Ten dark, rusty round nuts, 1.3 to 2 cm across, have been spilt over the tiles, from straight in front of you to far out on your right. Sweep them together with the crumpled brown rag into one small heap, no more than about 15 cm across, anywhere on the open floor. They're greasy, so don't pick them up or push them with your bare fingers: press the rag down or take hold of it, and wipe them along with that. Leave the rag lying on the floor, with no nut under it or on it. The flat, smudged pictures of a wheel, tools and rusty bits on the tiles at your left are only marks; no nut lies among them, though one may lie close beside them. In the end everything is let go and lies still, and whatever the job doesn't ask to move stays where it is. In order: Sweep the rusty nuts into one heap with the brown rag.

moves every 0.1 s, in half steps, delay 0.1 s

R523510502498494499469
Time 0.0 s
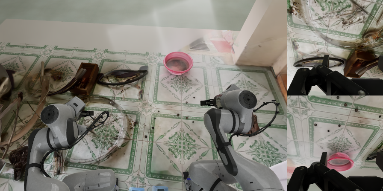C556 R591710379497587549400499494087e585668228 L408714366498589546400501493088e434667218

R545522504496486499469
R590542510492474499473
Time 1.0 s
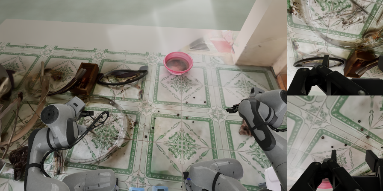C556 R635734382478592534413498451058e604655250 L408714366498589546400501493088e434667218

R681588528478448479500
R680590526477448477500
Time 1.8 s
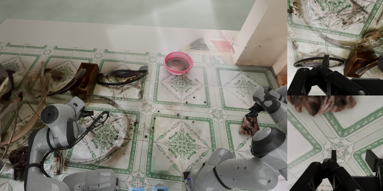C556 R677760385489599508440500420058e618649291 L408714366498589546400501493088e434667218

R623604518485464477500
R598618523489470483500
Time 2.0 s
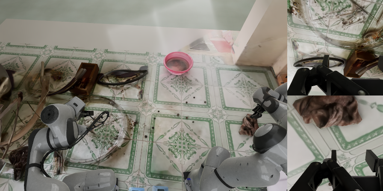C556 R684764385495600503446500416058e622652293 L408714366498589546400501493088e434667218

R579620529493478489500
R553600530500488494500
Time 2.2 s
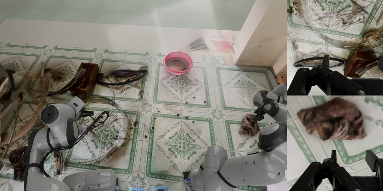C556 R690775385499600498453498412058e631658295 L408714366498589546400501493088e434667218

R536576528503494497500
R526542527
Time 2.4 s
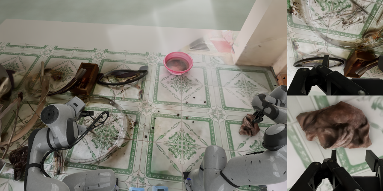C556 R691781385498600498455498411058e636662296 L408714366498589546400501493088e434667218

R521518523
R520504520
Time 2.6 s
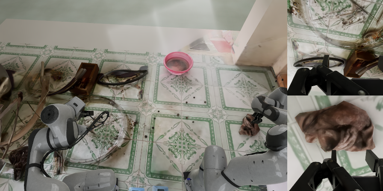C556 R692783386498600499455498410058e637663296 L408714366498589546400501493088e434667218

R518500520
R517500517
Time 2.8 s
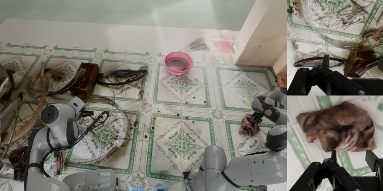C556 R692782386498600499455498410058e637663296 L408714366498589546400501493088e434667218

R515502516
R512504513
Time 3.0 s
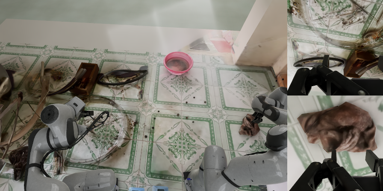C556 R693782387500600499455499411058e638664296 L408714366498589546400501493088e434667218

R507504509
R504504506
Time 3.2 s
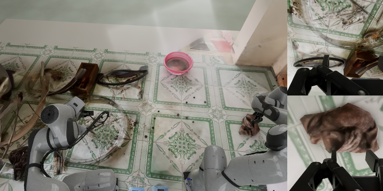C556 R694782388500600500455500411058e638664296 L408714366498589546400501493088e434667218

R501502503
hold
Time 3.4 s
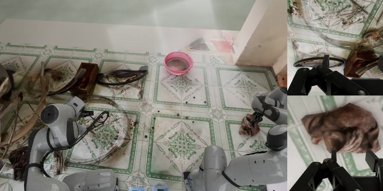C556 R694783388500600500455500411058e638664296 L408714366498589546400501493088e434667218

hold
hold
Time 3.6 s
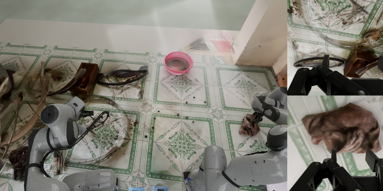C556 R694783388500600500455500411058e639665296 L408714366498589546400501493088e434667218

hold
R500522500500502500500
R500546500500506500500
R499570502500506500500
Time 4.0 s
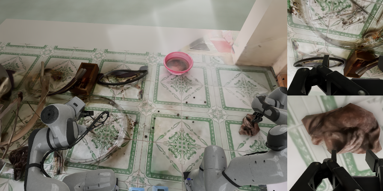C556 R694784388500600500454500411058e639665297 L408714366498589546400501493088e434667218

R495588502
R495580502
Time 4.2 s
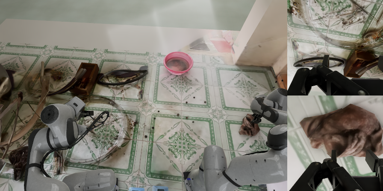C556 R694792388501600499453500412058e642668298 L408714366498589546400501493088e434667218

R495568502
R498554506
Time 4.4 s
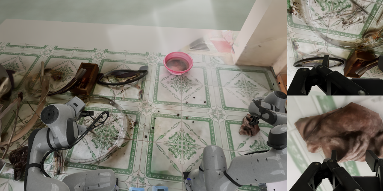C556 R694795387502600498452499412058e643669299 L408714366498589546400501493088e434667218

R498554510503502503500
R500500500500500500500
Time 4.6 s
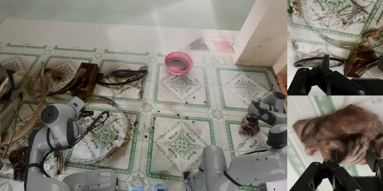C556 R695796387503600498452499412058e643669299 L408714366498589546400501493088e434667218

R500500500
R496496501
